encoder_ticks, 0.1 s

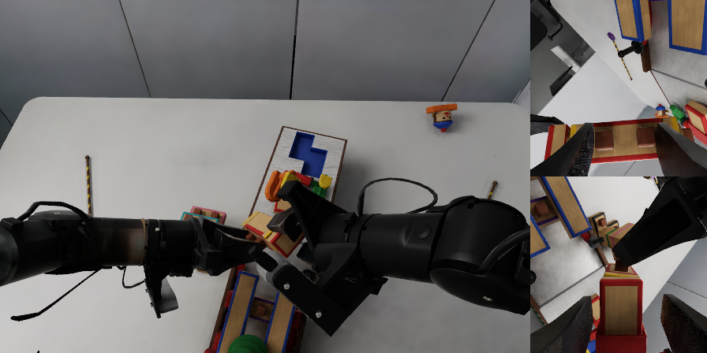R joints 61 68 -49 -9 33 -82, 178 -26 240, 41 56 -72, 36 63 69, 50. L joints -23 82 -25 77 -53 91, 197 33 182, 17 -91 -38, 59 41 -70, 45. Camera -35 5 665, 58 1 -81, 1 -100 0
2746,2825,1486,1941,2423,1120,50,1784,2980,1758,2919,1443,3079,45

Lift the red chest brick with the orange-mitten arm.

2752,2785,1471,1948,2491,1112,49,1786,2981,1758,2918,1446,3077,30
